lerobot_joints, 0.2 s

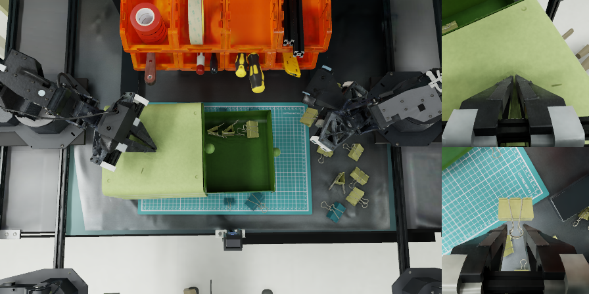R joints 24 -22 43 -20 59 66, -53 -209 143, 20 27 -94, 84 -54 2, 16. L joints -25 -33 43 1 32 -1, -138 164 237, -30 -68 -67, -91 41 0, 0. Camera -275 24 1008, 18 0 -98, -1 -100 0
{"right_j1.pos": 24.4, "right_j2.pos": -21.5, "right_j3.pos": 43.4, "right_j4.pos": -19.7, "right_j5.pos": 58.9, "right_j6.pos": 66.0, "right_grip.pos": 28, "left_j1.pos": -24.5, "left_j2.pos": -32.8, "left_j3.pos": 43.1, "left_j4.pos": 0.7, "left_j5.pos": 32.2, "left_j6.pos": -1.5, "left_grip.pos": 0}

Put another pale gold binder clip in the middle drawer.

{"right_j1.pos": 23.4, "right_j2.pos": -15.7, "right_j3.pos": 25.3, "right_j4.pos": -16.8, "right_j5.pos": 67.1, "right_j6.pos": 55.0, "right_grip.pos": 0, "left_j1.pos": -24.5, "left_j2.pos": -32.3, "left_j3.pos": 43.5, "left_j4.pos": 0.9, "left_j5.pos": 33.5, "left_j6.pos": -1.5, "left_grip.pos": 0}
